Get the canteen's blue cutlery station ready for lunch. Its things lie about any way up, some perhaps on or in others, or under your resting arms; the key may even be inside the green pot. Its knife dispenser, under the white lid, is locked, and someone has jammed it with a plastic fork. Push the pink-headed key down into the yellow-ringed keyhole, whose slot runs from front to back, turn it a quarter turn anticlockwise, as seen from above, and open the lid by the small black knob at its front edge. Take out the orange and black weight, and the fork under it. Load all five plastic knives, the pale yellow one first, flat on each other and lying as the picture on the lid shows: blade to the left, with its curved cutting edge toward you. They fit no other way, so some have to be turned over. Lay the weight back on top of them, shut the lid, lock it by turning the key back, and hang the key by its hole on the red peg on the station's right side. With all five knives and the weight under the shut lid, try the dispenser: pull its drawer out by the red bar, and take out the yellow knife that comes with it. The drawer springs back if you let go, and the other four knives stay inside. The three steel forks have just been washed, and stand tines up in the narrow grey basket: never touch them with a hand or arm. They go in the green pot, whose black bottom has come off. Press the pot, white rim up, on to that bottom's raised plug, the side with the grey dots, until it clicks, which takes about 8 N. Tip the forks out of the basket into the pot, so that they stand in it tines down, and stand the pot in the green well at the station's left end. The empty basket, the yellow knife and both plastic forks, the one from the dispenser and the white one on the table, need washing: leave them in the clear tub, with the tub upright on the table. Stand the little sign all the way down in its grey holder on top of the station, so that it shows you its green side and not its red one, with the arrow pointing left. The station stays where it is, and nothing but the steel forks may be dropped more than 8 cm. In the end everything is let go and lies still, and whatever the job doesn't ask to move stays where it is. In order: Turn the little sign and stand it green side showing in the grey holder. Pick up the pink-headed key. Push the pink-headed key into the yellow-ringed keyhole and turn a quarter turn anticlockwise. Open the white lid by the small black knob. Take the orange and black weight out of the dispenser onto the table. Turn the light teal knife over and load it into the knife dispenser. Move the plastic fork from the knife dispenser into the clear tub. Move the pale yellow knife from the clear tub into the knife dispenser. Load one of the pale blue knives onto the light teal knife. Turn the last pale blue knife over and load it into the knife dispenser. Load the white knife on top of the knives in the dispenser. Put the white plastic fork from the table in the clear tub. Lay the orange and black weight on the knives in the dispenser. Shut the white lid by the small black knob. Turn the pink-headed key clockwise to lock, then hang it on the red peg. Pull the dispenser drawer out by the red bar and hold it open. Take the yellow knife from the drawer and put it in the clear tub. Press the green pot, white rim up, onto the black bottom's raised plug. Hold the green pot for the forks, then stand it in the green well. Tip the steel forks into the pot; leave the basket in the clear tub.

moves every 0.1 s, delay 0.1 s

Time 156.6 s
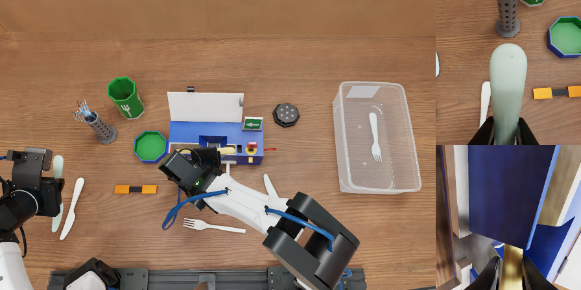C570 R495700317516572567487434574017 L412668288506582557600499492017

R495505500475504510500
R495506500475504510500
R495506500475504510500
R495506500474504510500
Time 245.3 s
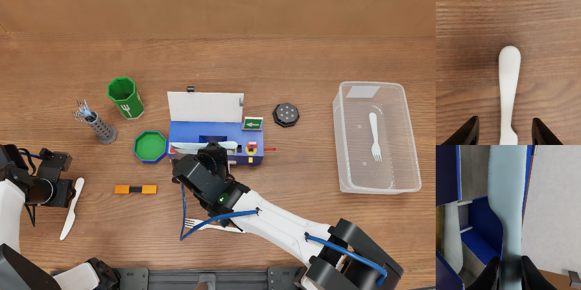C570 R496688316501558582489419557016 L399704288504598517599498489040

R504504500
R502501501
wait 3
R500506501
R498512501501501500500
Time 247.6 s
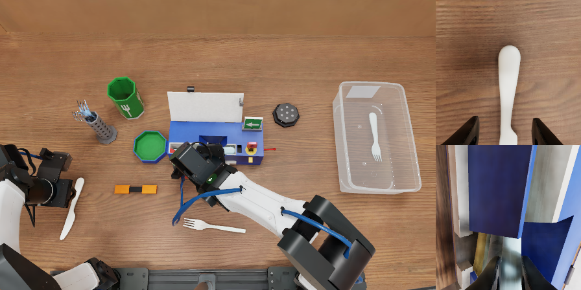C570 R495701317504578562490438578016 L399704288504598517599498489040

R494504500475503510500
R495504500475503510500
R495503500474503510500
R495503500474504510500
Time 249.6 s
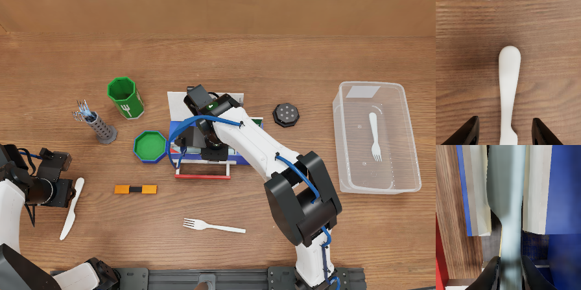C570 R495703318493600501502499600016 L399704288504598517599498489040

R499500500500500500514
R499499500500500500514
R499499501501500500509
R500497502
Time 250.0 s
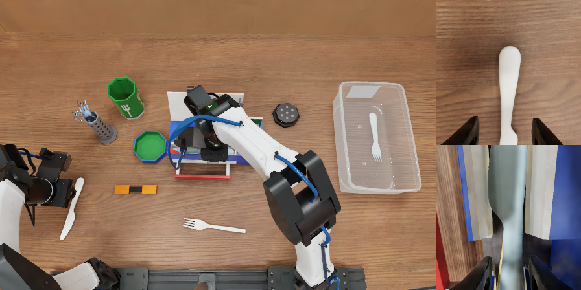C570 R495703318493600500502500600029 L399704288504598517599498489040

R500497502
R500497502
R500482501 L500510499
R500467500 L500520498
R500466501 L502522496
R500462496503501501500 L507527489496500498500
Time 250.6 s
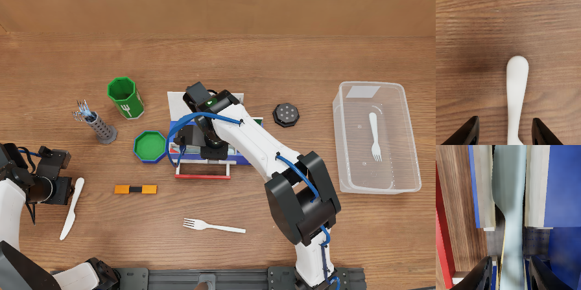C570 R495700317494600498502502600029 L397705290501598520599501489040

R501457488 L506527490496500498500
R500453486504502501500 L506526490496500498500
R497453481505502502506 L506524490496500498500
R499457474504503501506 L505522490497500499500
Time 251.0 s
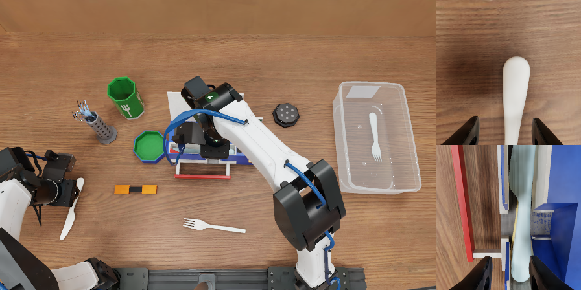C570 R496690314495600497502503600030 L398712290503598519599499489040

R501461469503503500500 L505522490
R502469464503504499500 L506518489497500499500
R503478460503505499500 L506513489497500499500
R506487455502505497500 L505509490
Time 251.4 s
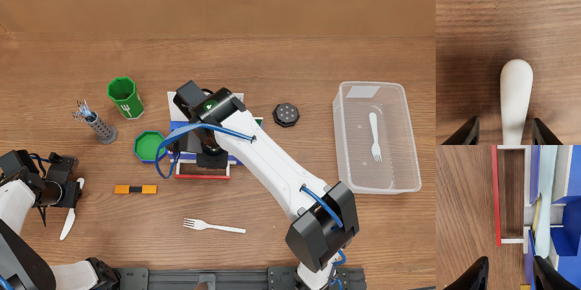C570 R494679304494600499503501600034 L398716290503598519599499489040

R509498452500506496507 L505508491
R510505452500506496507 L505508491
R511508453500507496500 L505508491
R509515458501507496500 L503506493
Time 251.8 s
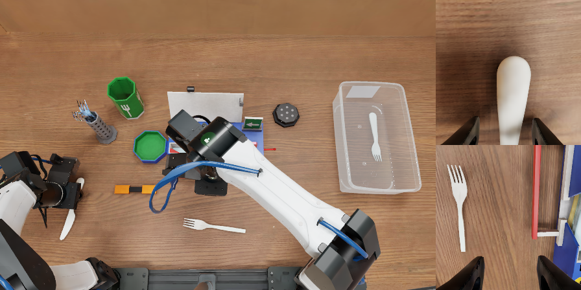C570 R495678289497600499505502600040 L399717289503598518599499489040

R509522462501507497500 L501503495
R510527464500506496500 L501503496
R511531468500506496500 L502503496
R509531473501505497500 L502503496
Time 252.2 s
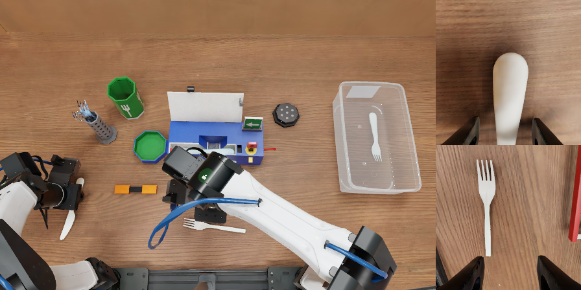C570 R495685277498600498508502600040 L399718288503598518599498489040

R510528478501505497500 L501503496
R510523482501504497500 L501503495
R510514488501504498500 L501503496
R509513493502503498500 L502503496
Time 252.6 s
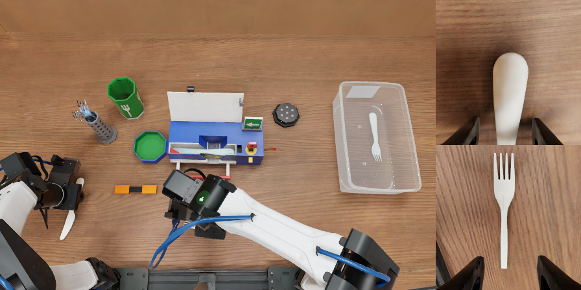C570 R496694270500600497510503599040 L399718288503598518599498489040

R508513495502502499500 L502503496
R508514495 L501503495
R509513495 L501503495
R509512495 L501503496
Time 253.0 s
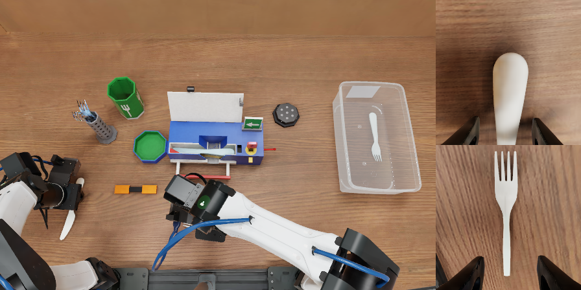C570 R496697270499600498511502599040 L399718288503598518599498489040

R509513495 L502503496
R509513495501501497500 L502503496
R509513495501501497500 L502503496
R509511496500501497500 L501503496
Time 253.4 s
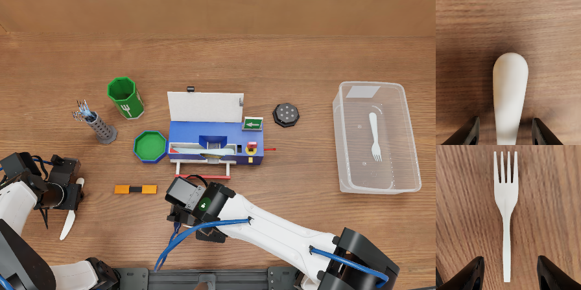C570 R495699270498600499512502599040 L399718288503598518599498489040

R510509496500501496500 L501503495
R509508496500501496500 L501503495
R509508496500501496500 L501503496
R509508496500501496500 L502503496
R509508496500501497500 L502503496
